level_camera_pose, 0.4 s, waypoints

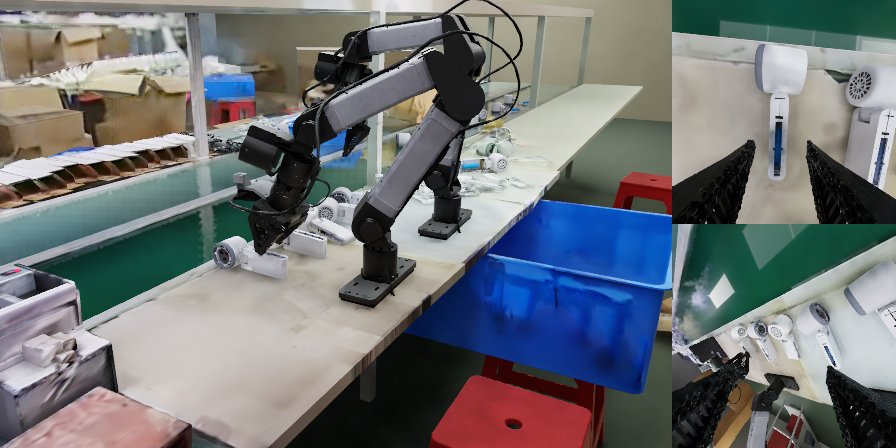R -11 273 1360, -34 86 -38, 75 49 45, 94. L -126 396 1035, -34 92 20, 48 -1 88, 57. Camera 460, 0 33 95, 100 0 0
R497568590466586462575549545094 L468599509466592520548499588057

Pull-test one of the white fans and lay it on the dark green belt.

R497568590467586462575548545094 L467605509464591520548500588056
